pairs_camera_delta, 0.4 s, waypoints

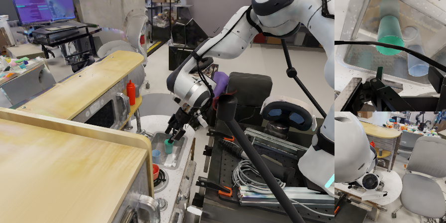R 7 126 1015, -50 79 36, 20 51 -84, 70. Camera 747, 0 -86 -52

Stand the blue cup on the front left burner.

position x=-34 y=+34 z=-37 rotation rx=-1.3 ry=-2.1 rz=+3.1 grip=+2
